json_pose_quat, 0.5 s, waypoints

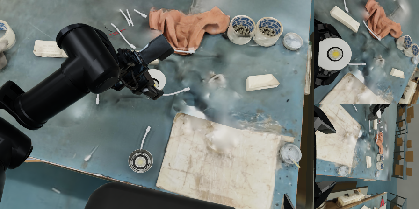R 257 -328 189, 79 23 -57, 28 -96 0, 107. L 484 88 116, 33 -36 -87, -76 -65 -1, 72. Camera 129 14 847, 37 6 -93, 22 -98 2
{"right": {"position": [0.257, -0.328, 0.189], "rotation": [0.065, -0.878, -0.124, -0.458], "gripper": 0.107}, "left": {"position": [0.484, 0.088, 0.116], "rotation": [0.100, 0.878, -0.405, 0.234], "gripper": 0.072}}

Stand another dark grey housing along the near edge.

{"left": {"position": [0.369, 0.207, 0.112], "rotation": [0.043, 0.956, -0.140, 0.254], "gripper": 0.031}}
